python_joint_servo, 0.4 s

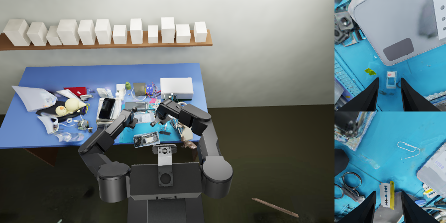R joints -64 2 82 -49 8 71 15, 502 8 15, 7 9 -99, 73 67 11, 37. L joints 42 -32 -57 76 53 13 -83, 471 220 14, 0 0 -100, -38 -93 0, 34. Camera -186 13 1287, 52 -3 -85, -5 -100 1
right.servo_j([-1.117, 0.029, 1.431, -0.856, 0.141, 1.246, 0.259])
right.gripper.move(0.037)
left.servo_j([0.734, -0.556, -0.998, 1.329, 0.925, 0.222, -1.450])
left.gripper.move(0.034)

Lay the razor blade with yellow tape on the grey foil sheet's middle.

right.servo_j([-1.111, 0.037, 1.444, -0.867, 0.157, 1.235, 0.266])
right.gripper.move(0.038)
left.servo_j([0.776, -0.572, -1.095, 1.327, 0.990, 0.255, -1.400])
left.gripper.move(0.033)
